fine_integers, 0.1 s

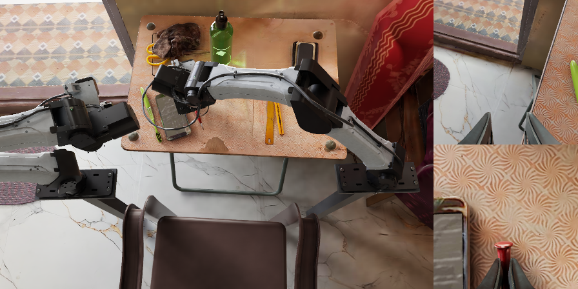R 235 91 24, 40 12 -91, 30 -95 1, 8. L 160 319 115, 67 21 -71, 31 -95 1, 26. Camera -219 15 886, 34 1 -94, -2 -100 -2
23529,9053,2397,-29761,-4618,-6572,809,15961,31872,11525,-27736,-4391,-11363,2613

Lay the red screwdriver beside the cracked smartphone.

23336,8730,1478,-29904,-4715,-6485,316,15956,31885,11508,-27736,-4391,-11363,2638
